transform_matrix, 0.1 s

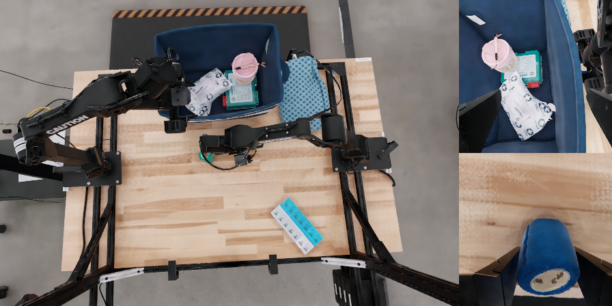R 72 -41 33, 27 1 -96, -11 99 -2, 46. L 133 87 307, 22 -63 -74, -96 0 -29, 78. Camera -167 -6 1041, 19 -1 -98, -6 -100 0
right matrix: -0.956 -0.108 0.271 0.072 -0.109 0.994 0.010 -0.041 -0.271 -0.020 -0.962 0.033; gripper: 0.046
left matrix: -0.182 -0.958 0.221 0.133 -0.775 0.001 -0.633 0.087 0.606 -0.287 -0.742 0.307; gripper: 0.078

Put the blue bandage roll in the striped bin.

right gripper: 0.002
left matrix: -0.497 -0.846 0.195 0.106 -0.725 0.281 -0.629 0.105 0.477 -0.454 -0.753 0.316; gripper: 0.074
